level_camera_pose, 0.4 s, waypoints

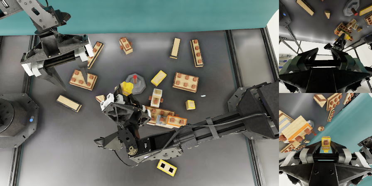R -46 544 172, -22 45 86, -73 -67 16, 30. L -165 440 168, 19 85 -48, 94 -2 33, 50. Camera 704, 1 96 29, 100 -1 0
R488636293478545586427433516030 L459610292519585452594498533050

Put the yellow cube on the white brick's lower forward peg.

R496637292482558579473420553000 L459613291518585451595498532050
